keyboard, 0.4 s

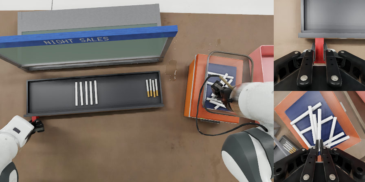R 288 684 85, 1 99 17, 73 11 -68, 6. L -383 833 2, -3 94 34, 100 0 9, 18. Camera 877, 2 99 15, 100 -2 0

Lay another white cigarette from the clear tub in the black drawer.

R> r48 x6 L> x18
